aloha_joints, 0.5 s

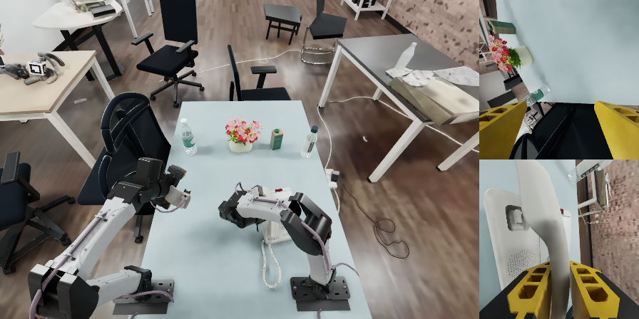R joints 55 112 76 -82 53 57, 262 -161 107, 50 -68 -54, -3 -63 77, 18. L joints -15 69 60 -42 8 106, 312 204 198, 57 -29 -77, -62 45 -64, 93. Camera -137 -25 895, 64 -1 -77, -2 -100 0
[-0.262, 1.196, 1.039, -0.725, 0.142, 1.849, 0.99, 0.966, 1.960, 1.322, -1.425, 0.924, 0.993, 0.19]

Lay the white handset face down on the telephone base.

[-0.262, 1.196, 1.039, -0.725, 0.142, 1.849, 1.00, 0.963, 1.968, 1.272, -1.351, 0.937, 0.981, 0.00]
